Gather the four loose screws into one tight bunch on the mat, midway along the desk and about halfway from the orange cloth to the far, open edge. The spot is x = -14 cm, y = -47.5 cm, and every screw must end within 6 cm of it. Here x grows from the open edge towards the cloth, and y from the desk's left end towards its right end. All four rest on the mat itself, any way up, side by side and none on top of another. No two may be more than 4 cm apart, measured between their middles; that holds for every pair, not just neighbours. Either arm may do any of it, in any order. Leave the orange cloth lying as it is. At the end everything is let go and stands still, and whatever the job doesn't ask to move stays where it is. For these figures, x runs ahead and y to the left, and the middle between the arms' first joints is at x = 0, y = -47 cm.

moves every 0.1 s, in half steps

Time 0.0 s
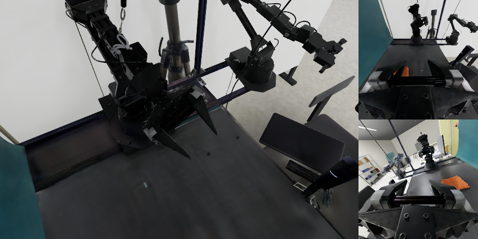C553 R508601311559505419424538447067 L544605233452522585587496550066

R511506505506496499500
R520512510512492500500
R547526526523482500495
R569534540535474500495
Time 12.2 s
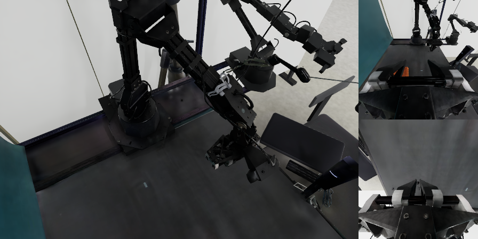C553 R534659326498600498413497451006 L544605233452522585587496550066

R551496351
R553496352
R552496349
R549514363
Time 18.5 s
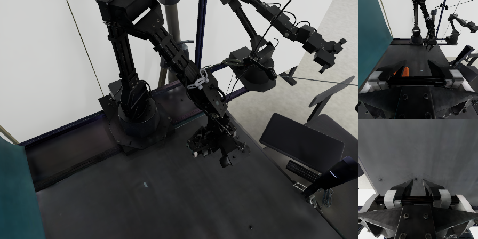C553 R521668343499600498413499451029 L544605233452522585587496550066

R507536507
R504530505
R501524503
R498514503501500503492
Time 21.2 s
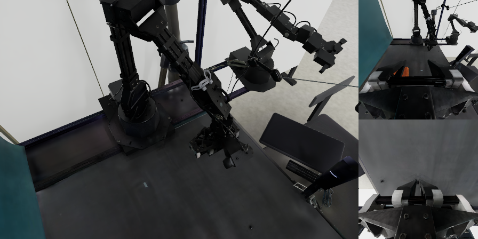C553 R522667343499600499413498451007 L544605233452522585587496550066

R504496498
hold
hold
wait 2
R508494486
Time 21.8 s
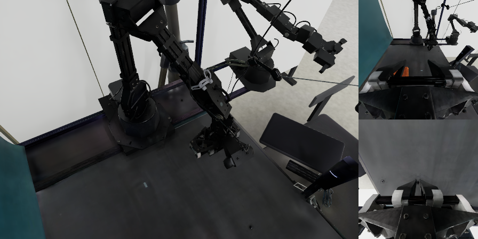C553 R523667342499600498413498451007 L544605233452522585587496550066

R515488472
R534484437
R548486410
R561492385
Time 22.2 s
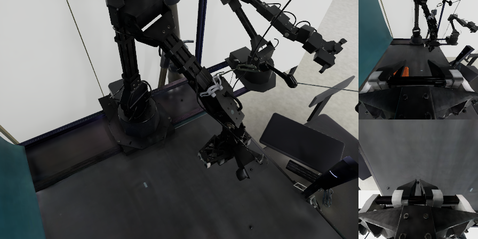C553 R530663330500600498413499451007 L544605233452522585587496550066

R569498371
R574502364
R576504364
R572512371
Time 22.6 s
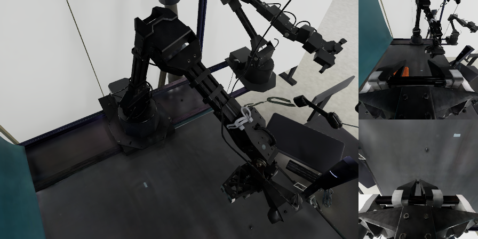C553 R543663307499600498413498451007 L544605233452522585587496550066

R570516379
R552528408
R538538434
R521538466
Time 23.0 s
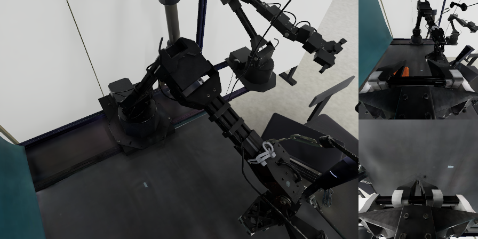C553 R551669292498600499413498451007 L544605233452522585587496550066

R513534487
R506524494
R505516496
R502508497
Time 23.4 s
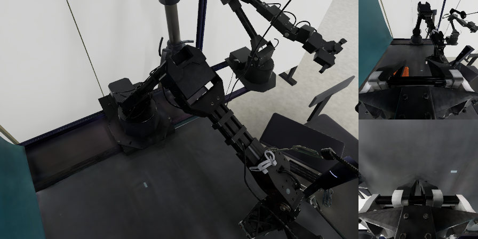C553 R552673291498600499413498451007 L544605233452522585587496550066

R504504498
R501504498
R503504499
R501504498
R501504498
R501504498
R503504499
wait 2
R501502498500500500514
R500502500500500500507
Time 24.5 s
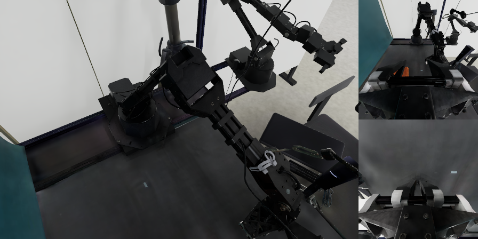C553 R552673290499600498413498451012 L544605233452522585587496550066

hold
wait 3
R500492500
R500486500
R500468504
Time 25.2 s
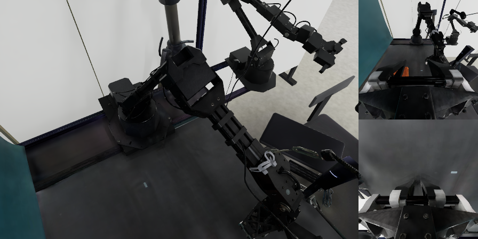C553 R552673290498600499413498451014 L544605233452522585587496550066

R499452509
R501438548
R500432584
R500450631
